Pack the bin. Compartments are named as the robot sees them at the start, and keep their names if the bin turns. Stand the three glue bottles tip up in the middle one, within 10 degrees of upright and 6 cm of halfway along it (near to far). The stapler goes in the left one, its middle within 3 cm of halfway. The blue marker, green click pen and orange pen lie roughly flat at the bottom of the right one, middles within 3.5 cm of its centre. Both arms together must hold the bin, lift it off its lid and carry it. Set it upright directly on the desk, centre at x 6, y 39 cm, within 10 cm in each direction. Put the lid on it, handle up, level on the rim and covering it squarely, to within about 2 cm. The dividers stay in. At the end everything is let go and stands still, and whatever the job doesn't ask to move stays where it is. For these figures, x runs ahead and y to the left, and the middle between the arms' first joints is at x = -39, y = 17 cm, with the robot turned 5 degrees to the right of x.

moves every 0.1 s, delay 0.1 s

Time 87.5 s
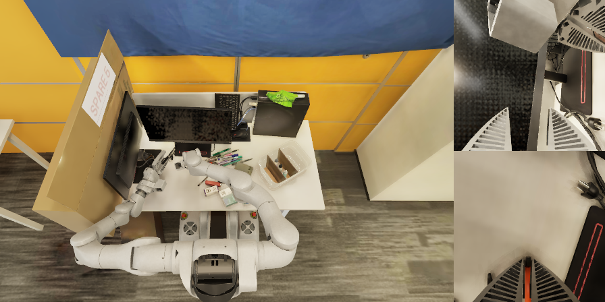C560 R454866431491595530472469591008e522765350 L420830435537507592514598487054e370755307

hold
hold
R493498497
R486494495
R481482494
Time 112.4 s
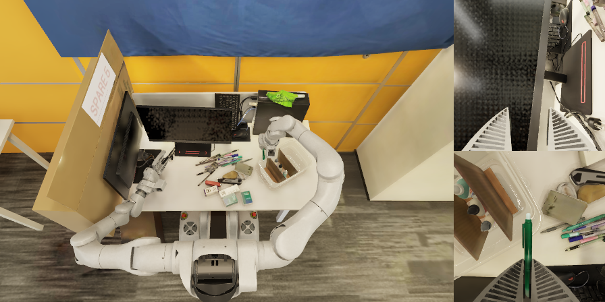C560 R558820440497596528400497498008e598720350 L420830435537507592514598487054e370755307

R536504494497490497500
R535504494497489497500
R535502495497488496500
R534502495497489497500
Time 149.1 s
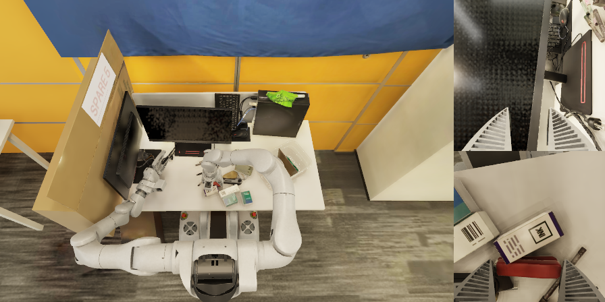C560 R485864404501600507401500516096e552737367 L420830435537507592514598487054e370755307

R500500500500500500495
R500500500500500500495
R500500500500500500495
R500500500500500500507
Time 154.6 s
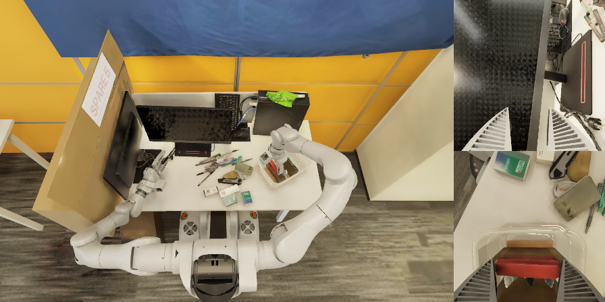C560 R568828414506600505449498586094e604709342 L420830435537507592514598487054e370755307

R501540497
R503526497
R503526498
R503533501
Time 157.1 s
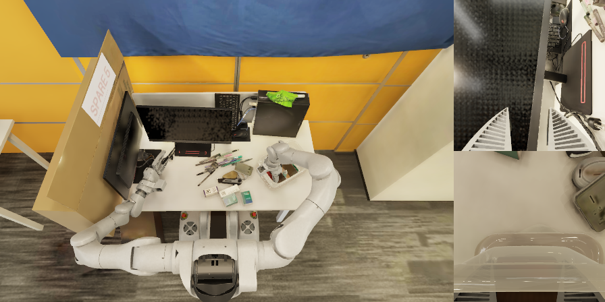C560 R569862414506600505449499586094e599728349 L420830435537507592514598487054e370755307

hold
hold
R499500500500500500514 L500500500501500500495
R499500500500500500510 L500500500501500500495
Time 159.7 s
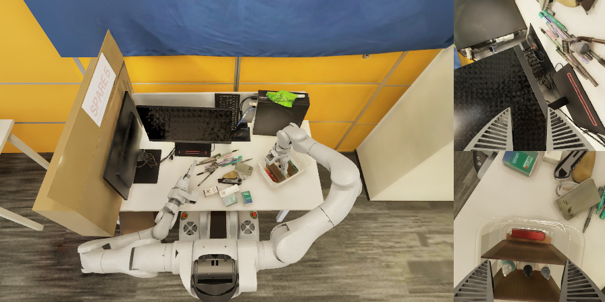C560 R573824415503600508439496579103e608713337 L462822416529522593458590491049e374767302

R520496502502490502500e507497489 L530491492501501510500
R519495504503489502500 L532492493500501511500
R521497503503488502500 L535493493500501513500
R519499501502490501500 L531494495500501510500
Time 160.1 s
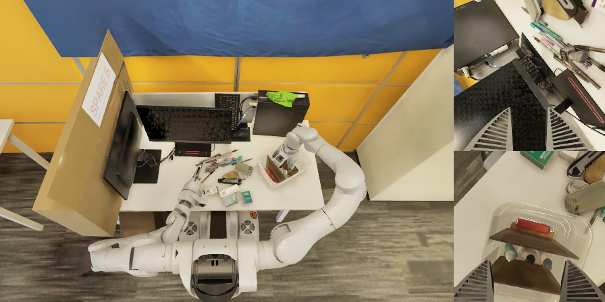C560 R580824417500599511427492568103e611713333 L474820412525527593442581492049e380776304

R520499501502490501500 L531494496500502510500e521523505
R522499502503488501500 L534495496500502513500e525525507
R518500500502491501500 L529498496499502511500
R519500499502490501500 L530497499500502511500
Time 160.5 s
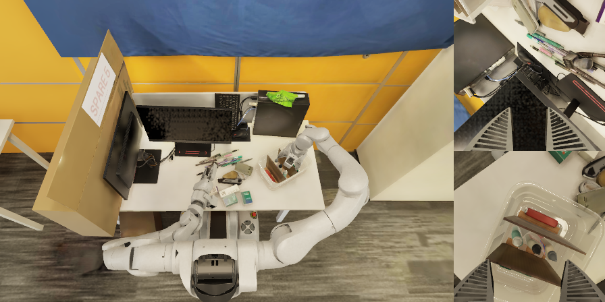C560 R588823418496599515418489555103e613715330 L486818410522532592428569493049e389785307

R523500501503487501500 L533496500500503514500
R517501499502491501500 L527496501500502510500
R517501499502491501500 L527494503501502511500e530518504
R522500501503487501500 L533498502499503515500e539521504
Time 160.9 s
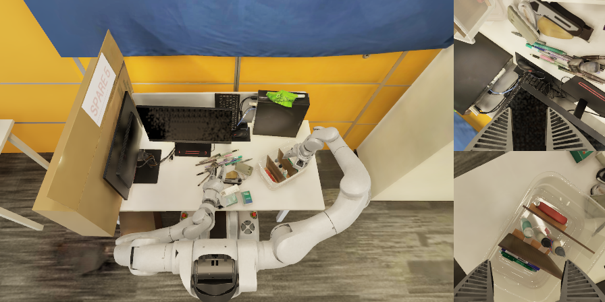C560 R595823419493598518410486541103e614717329 L497818410519536592417556495049e399791313

R516501498501491501500e501510500 L527502498498503510500
R516502497502491501500e501511499 L526498502499503510500
R523505497503488501500 L530499504499503515500e543514505
R516503496501492501500 L525495504500503510500e535515493
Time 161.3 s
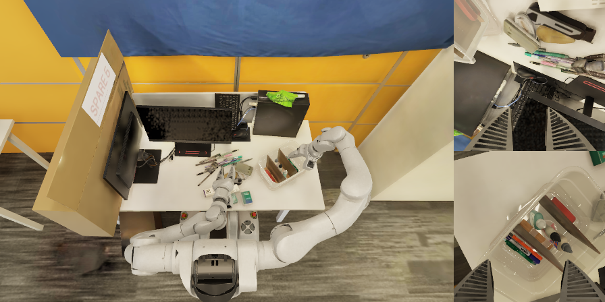C560 R603823421488597522405483524103e614720329 L507818410515541590408538498049e412797316

R514502498502492500500 L528502498498503509500
R519501501504489500500 L532504501498504513500
R516501498502492501500 L529501501498503510500
R514501498502493501500 L529503501499502506500e540506492
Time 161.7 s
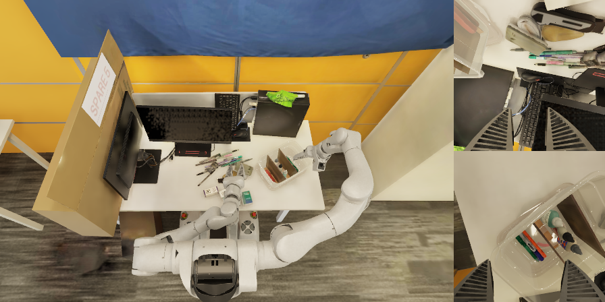C560 R610823421485596524402482510103e615722328 L519818412512544589403522502049e429801315

R516501500503491500500 L533506502499502506500e541502495
R518501502504491500500 L538508501498502506500
R512502500502495500500 L525503501499501503500
R512501501502495499500e501496498 L523501505501499500500e525499491
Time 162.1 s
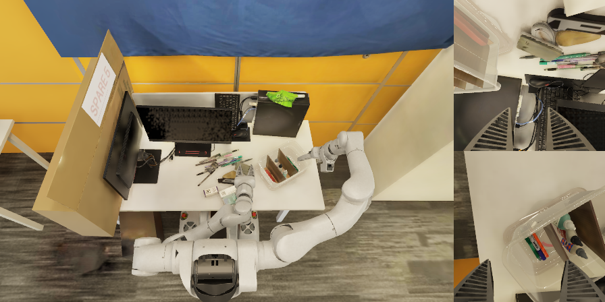C560 R616824422481595526402482497103e615722327 L531821412510547588401514504049e444802314

R510501500502496499500e501495498 L514502504e516500494
R511495505504494499500 L522509499500500497500
R508496504503496500500e500499499 L514505502e506496508
R510498502502496500500 L516503504501499498500
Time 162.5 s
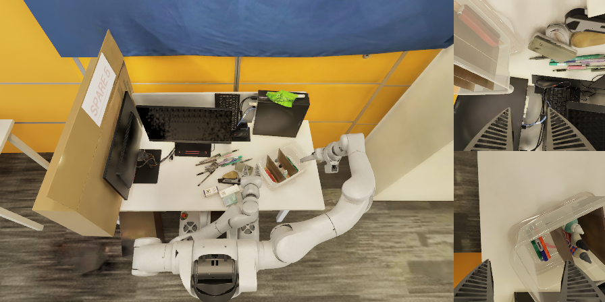C560 R619824422480594528402483488103e615722327 L539823414510545589401515504049e451801313

R510498502502496500500 L516503505
R510502503502496499500 L516504506501499498500
R509506501502496499500 L514505508
R508508500501497499500 L512506507501499498500
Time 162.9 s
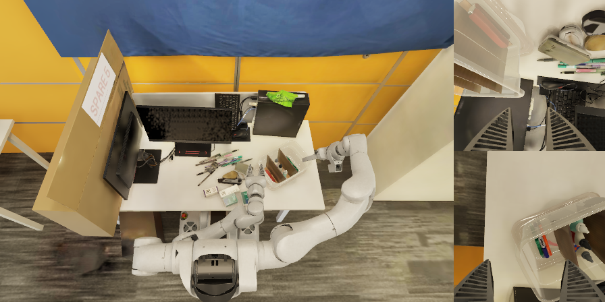C560 R622824424478593530403483481103e616722326 L545825415510544589401516503049e455799315

R507507499501498500500 L510504506
R506506499 L508503505
R506505499500499499500 L506501504501500498500
R505505499500498499500 L505501504
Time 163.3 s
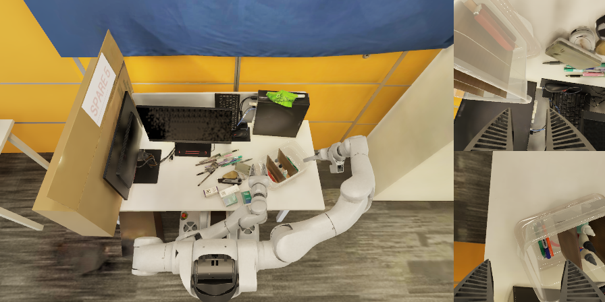C560 R624826424477592531404483478103e616723327 L548828417510543590402518503049e458798316

R504504499 L503502503
R505504498 L504501503
R504504498500499500500 L504500503
R504504498 L504500503
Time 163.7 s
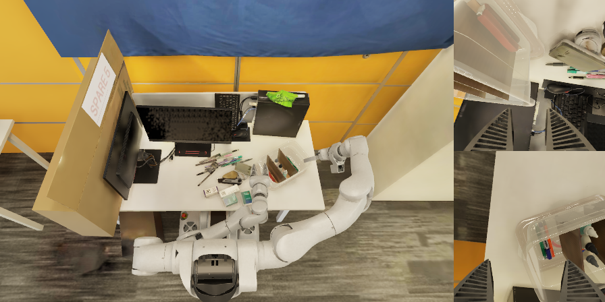C560 R624826425477592531404484476103e615724327 L550829418511543590402519503049e459797316

R505504498 L503499503
R504503498 L502498502
R503502498 L501498502
R502501498 L500498502
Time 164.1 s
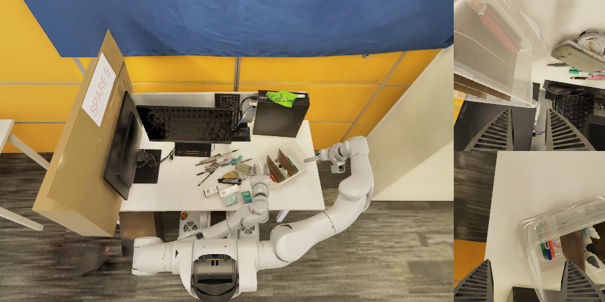C560 R625827425476592531405484475103e615724327 L551830418511543590402519503049e460797317

R502501498 L500498502
R502501499 L500498501
hold
hold
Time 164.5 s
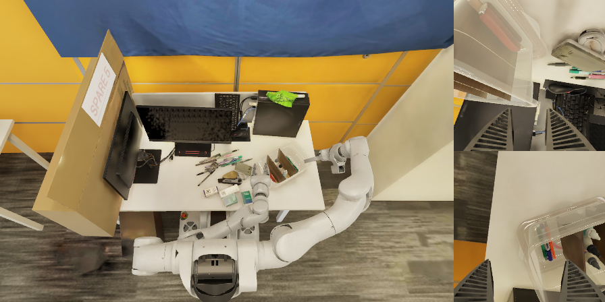C560 R625827424476592530404484476103e615725327 L551829419511543590402519503049e460797317

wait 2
R499506502500499499494 L501508508501499499500
R497512504500499499494 L501516515
R497509503500500500488 L500512511
R495509505501500501488 L500506509
R494511508501500501488 L501506511
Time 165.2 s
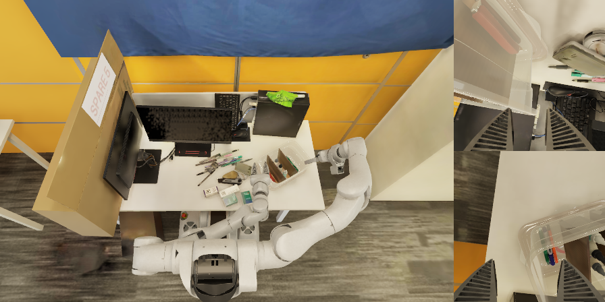C560 R625831425477593530404485475090e615726329 L551834423510542590402520502049e461796319

R494513507500500500488 L501506512
R494512506500500500488 L501505510
R494509506501500501488 L501504508
R496505504501500501488 L501503504
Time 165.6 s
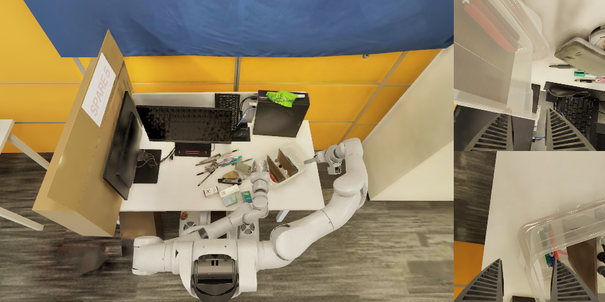C560 R624836426478593530404485474070e614728331 L552835427510541591402520502049e463794320

R497503504500500500488 L501503503
R496503505500501500488 L501504503
R495504505501501501490 L500504503
R496504503501500501495 L501504503
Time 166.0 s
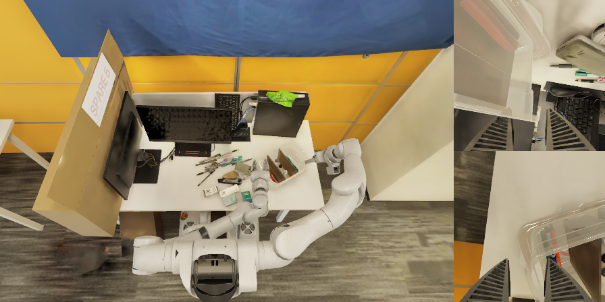C560 R624838427478593530404486474051e613729332 L552836429510541591402520502049e463793321

R496504504 L501504503
R496503505 L501503503
R496502504 L500503502
R496500504 L500502501
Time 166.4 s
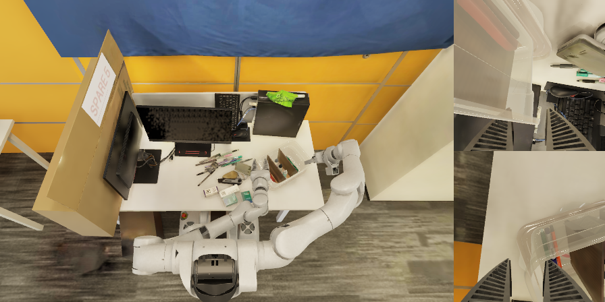C560 R623840427478593530404486474048e613730332 L552836430510541591402520502049e464793322

R497498504 L500502500e498498505
R497498504 L500503500e498498505
R496498503 L497502501
R496498503 L498503500
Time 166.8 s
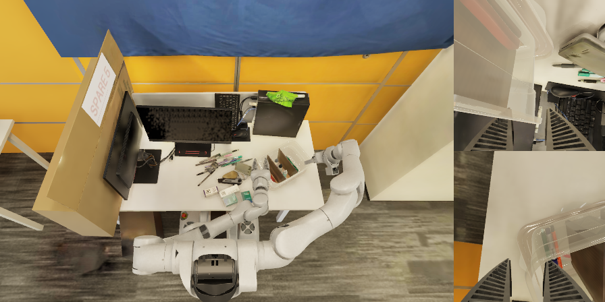C560 R623840428478593530404486474048e613730332 L552836430511541591402520502049e464792323

R498499502 L499503499
R499499501 L500503499
L500503499
hold
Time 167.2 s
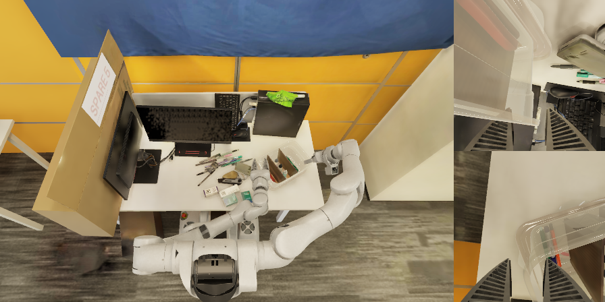C560 R623840428478593530404485474048e613730332 L552837430510542590402520502049e464792323

hold
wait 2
R499500501500500500494 L499499500500500499494
R499500501500500500494 L498500500500500499494
R500500500499500500488 L498500500500500500488
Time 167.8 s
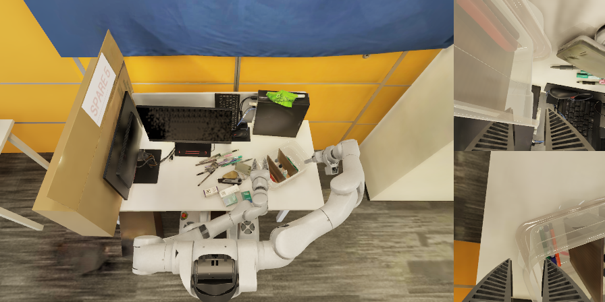C560 R622840428477592531405485474044e613730332 L552837430510542590402520502044e463792323

R500500499499500500488 L500501499499500500488
R500501499500500500488 L500501499499500500488
R500501499500500500488 L500500500500500500488
R501500500500500500488 L501500500500500499488
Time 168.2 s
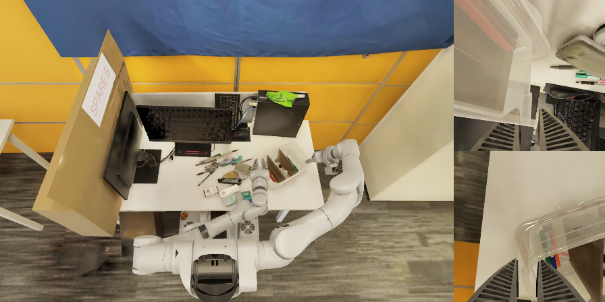C560 R622840428477593530405485474025e612730333 L551837430510542590402520502024e463792324

R501499501500500500488 L500500499500500500489
R501500500500500500490 L500501499500500500490
R502500500500500499493 L500501499500500500490
R502500500500500499493 L500501499500500500494
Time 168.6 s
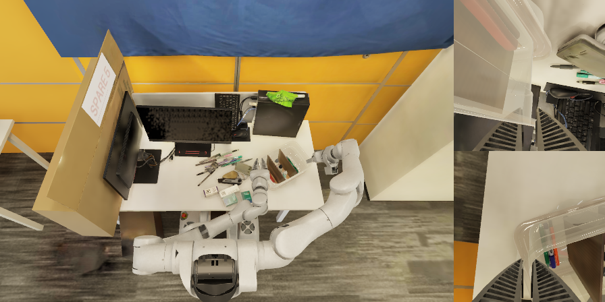C560 R622840428477592530405484474012e612730333 L552837430511542590402521502019e463792323

R502500500500500499495 L500501500500500500494
R502500500500500500504 L500501500500500500494
R502500500 L500501500500500500504
hold
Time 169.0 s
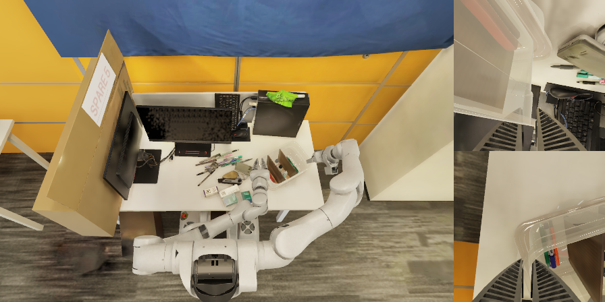C560 R622840428477592530405485474012e612730333 L552837430511542590402521502019e463792323

hold
hold
R501487500 L499488500
R501474500 L499475500
R500461501 L498463500
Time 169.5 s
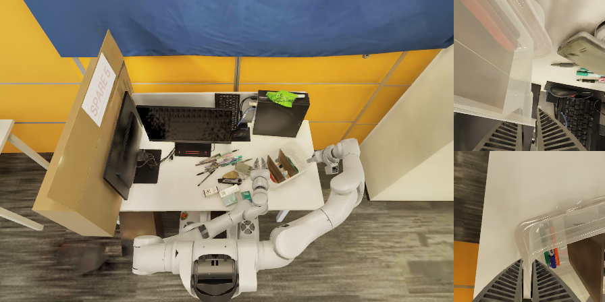C560 R622837428477593530405484474012e613729332 L552834430511542590402521502019e463792324

R499456501 L497458501
R486463501 L485465502
R475474499501501499500 L473475502501501500500
R475483498 L474484502
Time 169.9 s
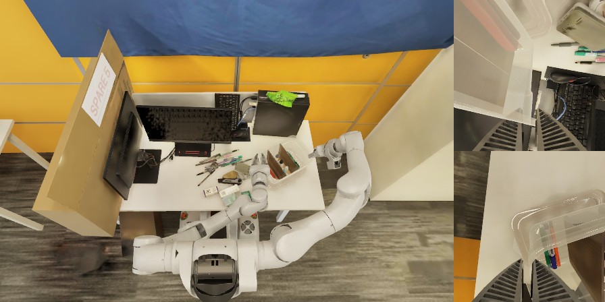C560 R618823428478593530404486474012e614722330 L548820429511542590402521502018e459793324

R471490497 L470493501
R465495497500501501500 L464498501500500501500e476516482
R465497496 L464500501e477516478
R465498495 L464502498
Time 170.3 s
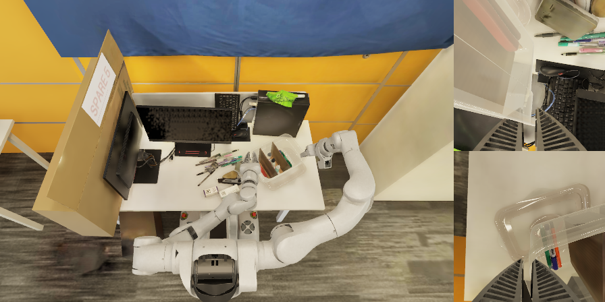C560 R607821427479593531404486476012e616720326 L536817430512542590402521503018e449798321

R463498496 L462501499500501500500
R465498497499500501500 L464500500
R465498496 L464500500e478509479
R464499496500500500500 L462500500e479509476
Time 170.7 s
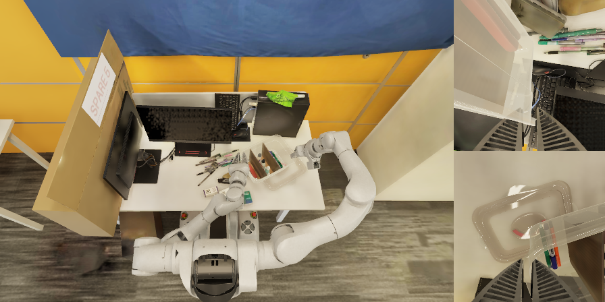C560 R593820426478593531404485477012e616719325 L523817429514542590402521505018e438802315

R466500495 L465502498500500501500
R465499496500500501500 L464500499
R463498497 L462499499
R465499498500500500500 L463499499501500501500
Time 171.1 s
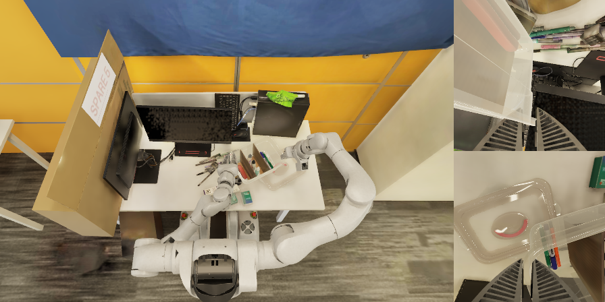C560 R579820424479593531404485478012e616719326 L509817428514542589402521505018e429804308

R465500496 L464500499
R463500495500500500500e498503506 L462500498500501501500e473498481
R465501495e498504506 L464500498e475497482
R466505492499501501500 L466502495
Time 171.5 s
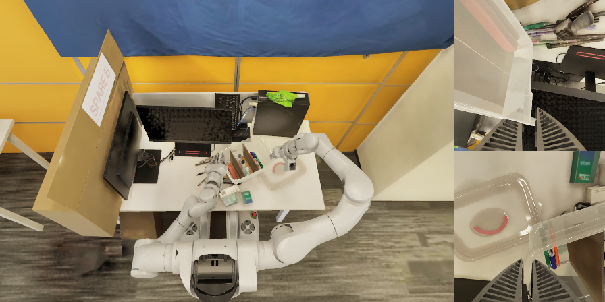C560 R565819423479593532403485479012e615718328 L495817428515542589402521507018e418803302

R465503492 L464501495
R466501494 L465499496500501500500
R466501493 L465500495
R464502491500500500500 L463500495
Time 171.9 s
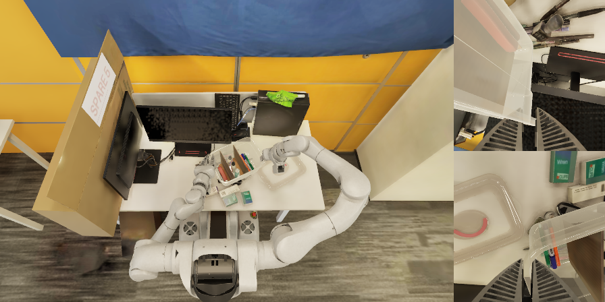C560 R552820421479593532403485480012e613718331 L481817426517543589403522508018e407801294

R466502492 L466500495
R466501491500500500500 L466499494501500501500
R464501490e492504513 L464499493e470481480
R466502490499501500500e492505513 L466500493
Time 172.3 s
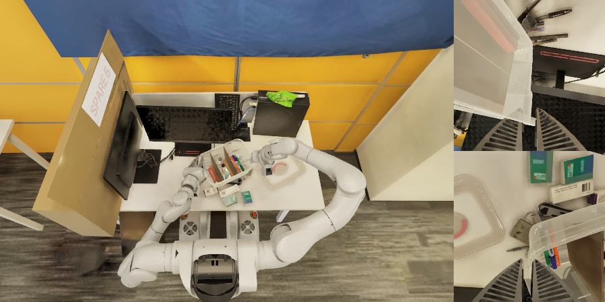C560 R538819418479592532403485481012e610716335 L468817423517542589403521509018e397795286

R467506487 L467501492500501501500
R465504487 L465500492
R467503488 L467500492
R467503487 L467501491
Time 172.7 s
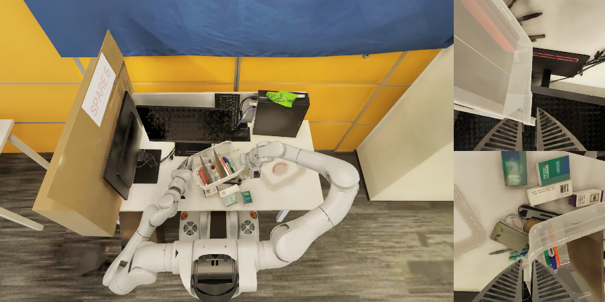C560 R524820414480593532403485483012e606717341 L454817420518542589403521510018e387787277

R465503486499500500500 L466501490500501501500
R467503486e487506516 L468501490
R468503486500501500500e486508516 L468502489
R467505483 L467503488
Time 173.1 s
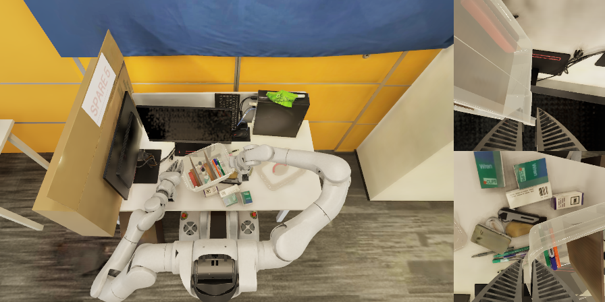C560 R511819410480592533403485483012e601717347 L441816416519542589403520511018e382779267

R468504484 L468503489e490476479
R467503485 L468503490500501500500e491476480
R465503484 L466502489
R467503484499500500500 L468502489
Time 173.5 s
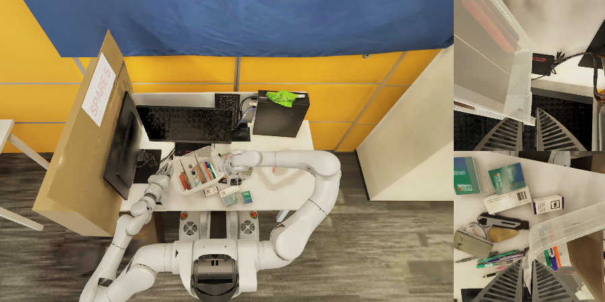C560 R498819405480592533402485484012e594718353 L428817412520542588403520513018e378770258

R467503484e476509517 L468503489
R465503484499501500500e473510517 L466501489
R466505483 L467502489499500500500
R466505484 L467502490e498483487
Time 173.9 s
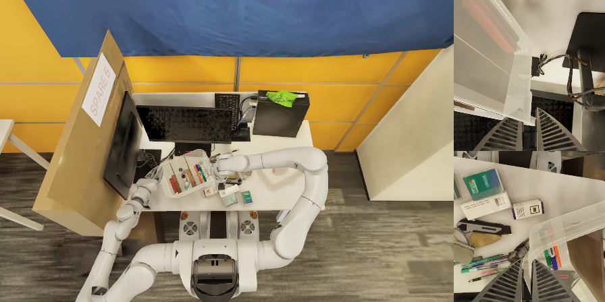C560 R485820399481592533402485486012e584719360 L415817407521543588403520513017e378764250

R465505484 L466503490500501500500
R468505485 L470503491
R474517487499500500500 L476514493
R479528489e476510508 L480525495
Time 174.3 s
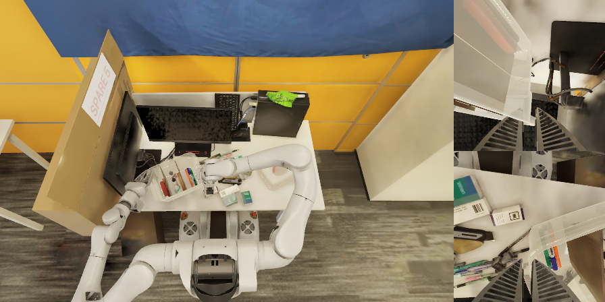C560 R473821395481593533402485486012e573721364 L403819403522543588403521514017e378759246

R487521492e484504504 L488517498
R493519497 L495514501
R497523498 L498517502
R497523498 L498516503
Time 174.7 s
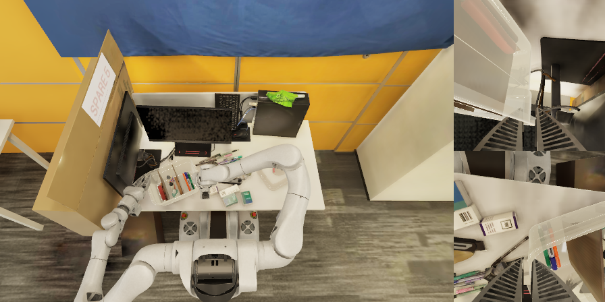C560 R470830393482593532402486487012e567724366 L400829401522544587403521514017e378760246

R497514499 L498506504
R498512499 L499504504e498501505
R498513499 L499505504e498501505
R498513498 L499505504
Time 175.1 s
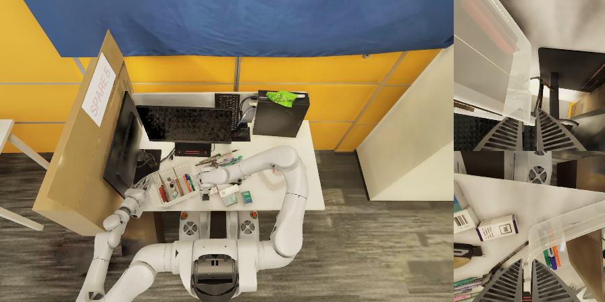C560 R469836393482593532402485487012e566728366 L399835401522544587403521514017e379762247

R498511498 L499503504
R499509499 L500501504
R499507499 L500499504
R499508498 L500500504
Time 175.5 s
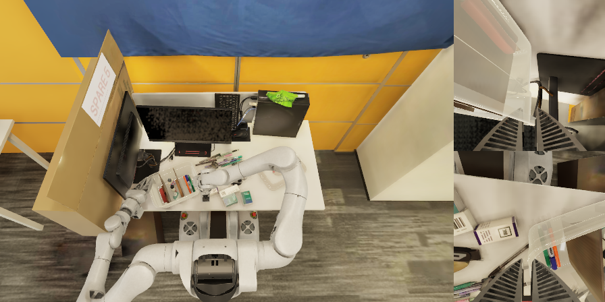C560 R469839393482593532402485487012e565729366 L399837401522544587403521514017e378763248

R499509497 L499502503
R498509497 L499503502
R498509496 L499505501
R498507496 L499505500
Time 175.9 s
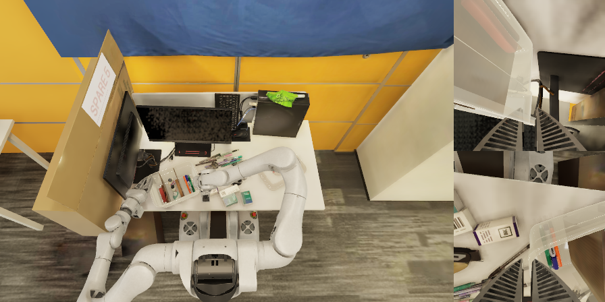C560 R470840394482593533402485487012e565730366 L400837402522542588403521514017e379764249

R498505495 L499504499
R498504495 L499504499
R499504495 L499504499
R499504495 L499504499
R499504495 L500505499
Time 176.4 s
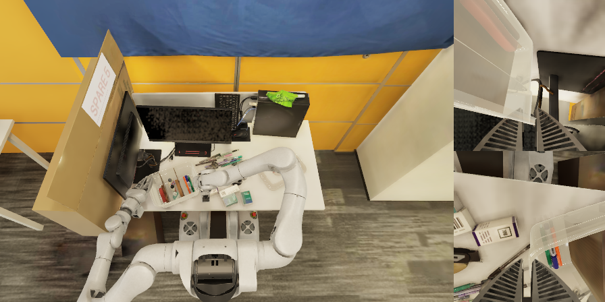C560 R469841394482593533402485487012e565731366 L399837403522542588403521514017e379764249

R499504496 L500504499
R499504496 L500504499
R499503496 L500504499
R499503496 L500504499
R499503496 L500504498
R499503496 L500504498
R499503496 L500504499
R499503496 L500504499
R499503496 L500504499
R499503496 L500504499
R499503496499500500521 L500504498499500500526
R499503496499500500521 L500504499499500500526
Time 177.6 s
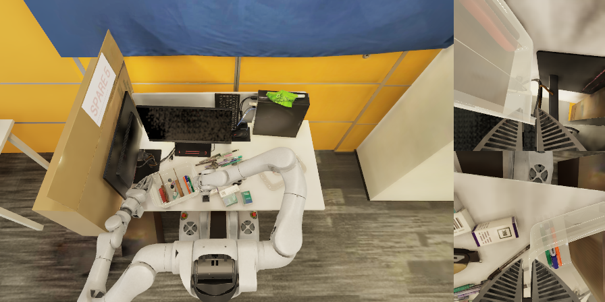C560 R469841393481593533402485487015e565731366 L399838403522542588403521514022e379764249

R500503497500500500513 L500502500500500501515
R500502499
L500497501
L500498501
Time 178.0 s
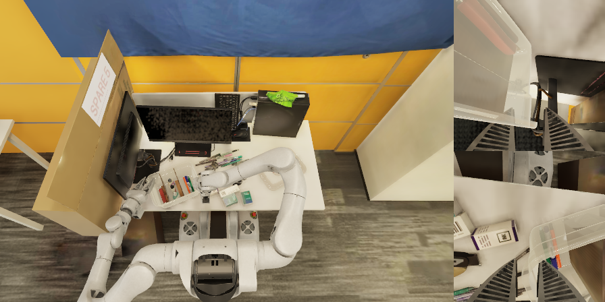C560 R469842392482593532402485487030e565731366 L399839402521543588403520514041e379764249

L500498501
R506478494 L497484482
R512456486500501501500 L493470463
R522460496499504501500 L501481463498498494500
